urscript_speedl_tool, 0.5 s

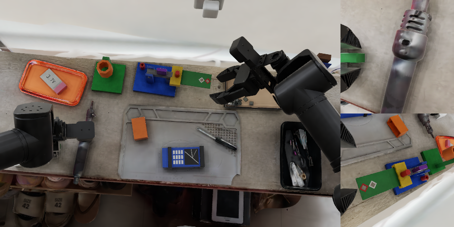R 134 1049 355, -65 76 3, 36 27 89, 65. L -353 1139 201, -17 98 -2, 10 -1 -100, 32. Camera 1155, 0 97 26, 100 0 0

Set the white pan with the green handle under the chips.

speedl(in_tool([0.021, -0.053, -0.003, 0.16, 0.07, 0.65]), a=5) # right
rq_move(96) # right
speedl(in_tool([0.001, 0.001, 0.000, 0.01, 0.00, -0.01]), a=5) # left
rq_move(255) # left
